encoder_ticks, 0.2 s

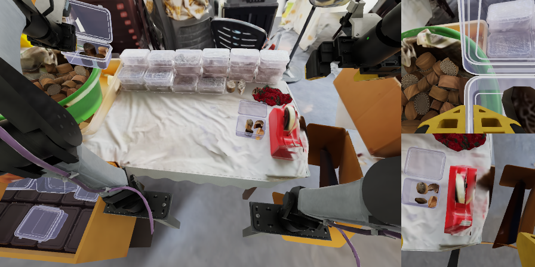R joints -14 78 97 -84 -5 -12, 275 -279 304, 43 -1 -90, 0 -100 1, 93. L joints 33 86 95 -48 5 28, 359 447 340, 70 35 -62, 18 -93 -32, 2. Camera -87 -14 550, 57 11 -82, 11 -99 -6
1893,2938,3151,1096,1987,1908,93,2422,3027,3134,1503,2106,2368,2

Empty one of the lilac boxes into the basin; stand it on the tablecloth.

1893,2938,3151,1096,1987,1908,93,2472,3096,3221,1471,2132,2498,0
